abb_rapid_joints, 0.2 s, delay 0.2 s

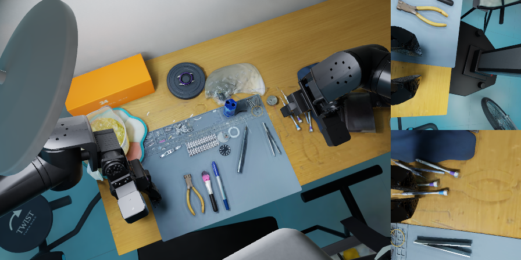R joints -97 -48 122 -85 52 -47 29, 457 -284 11, 12 3 -99, -23 97 0, 9. L joints -90 51 -118 -106 5 -24 -69, 263 150 58, -43 -12 -89, -26 97 -1, 32. Camera 194 39 960, 26 -5 -96, -19 -98 0
T_ROB_R: MoveAbsJ [-96.9,-47.8,122.1,-85.2,51.9,-46.8,29.5], vmax, fine, tool0;
T_ROB_R: g_MoveTo 9.5;
T_ROB_L: MoveAbsJ [-90.4,50.8,-117.7,-106.2,5.2,-23.6,-69.0], vmax, fine, tool0;
T_ROB_L: g_MoveTo 31.5;

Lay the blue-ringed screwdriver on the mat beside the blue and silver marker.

T_ROB_R: MoveAbsJ [-96.8,-48.0,122.1,-85.6,52.0,-46.5,29.6], vmax, fine, tool0;
T_ROB_R: g_MoveTo 0.0;
T_ROB_L: g_MoveTo 31.8;
